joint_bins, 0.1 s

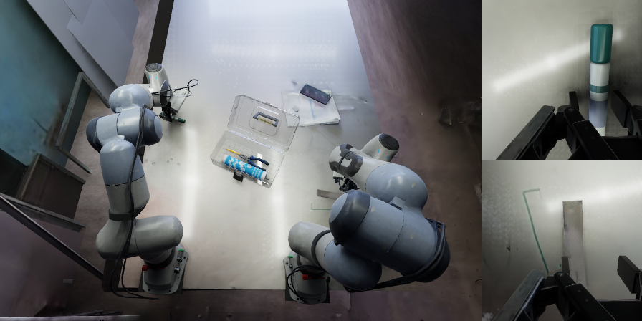R joints -16 -19 -12 -164 1 143 72, 312 -436 133, 1 9 -100, 98 -19 0, 57. L joints 14 47 -8 -89 8 136 -70, 693 381 14, 0 -1 -100, -96 29 0, 42. Camera -169 -17 1214, 46 1 -89, 5 -100 1

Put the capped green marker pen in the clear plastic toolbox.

122 131 122 132 122 129 118 179 128 128 128 128 128 128 128 121
